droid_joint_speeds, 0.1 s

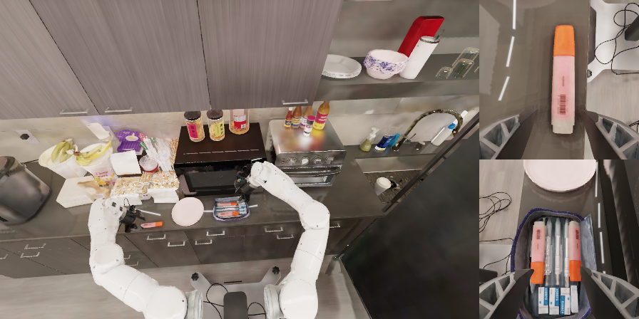R joints 14 -60 -18 -68 53 23 67, 512 -31 142, -2 53 -85, 100 3 0, 46. L joints -3 -28 24 -40 -34 -25 -80, 449 505 29, 11 -34 -93, -99 -6 -9, 43. Camera -96 -18 1129, 67 -4 -74, -6 -100 -1

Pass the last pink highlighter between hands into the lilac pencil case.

[0.00, 0.00, 0.00, 0.00, 0.00, 0.00, 0.00, 0.41, 0.08, -0.02, 0.01, 0.01, -0.01, 0.00, 0.06, 0.42]
